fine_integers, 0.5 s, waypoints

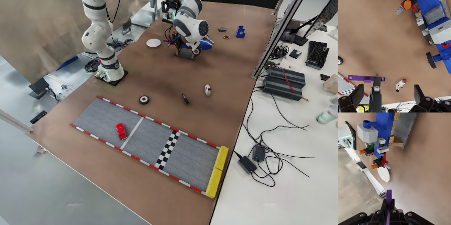R 381 -225 251, -67 41 -62, 31 -60 -73, 8. L 310 -115 350, 39 -31 -87, 47 88 -11, 84. Camera 846 -1128 869, -28 48 -83, 87 49 -2
38128,-22486,25138,-22194,-7609,7227,820,31050,-11517,34995,6049,25843,-3061,8376

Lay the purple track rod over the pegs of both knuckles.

38217,-15673,26724,-19735,-9878,7506,0,30967,-11303,35099,6077,25819,-3041,8439
